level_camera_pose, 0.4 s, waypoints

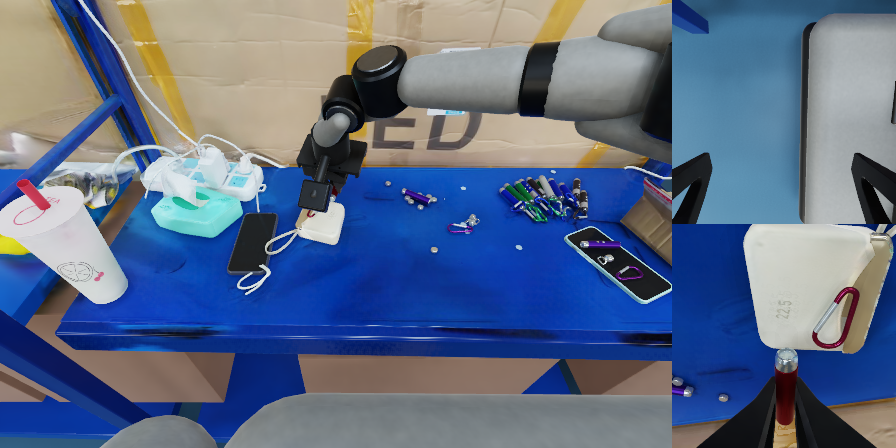R -5 382 472, 6 97 24, -96 -1 28, 11. L -228 834 11, 1 96 28, 100 -1 -1, 89. Base. Camera 459, -1 71 70, 100 1 0
R499595368506597524404499528011 L443709253501596528600499499089 B500500500

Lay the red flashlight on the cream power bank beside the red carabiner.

R495596358512596527413497549006
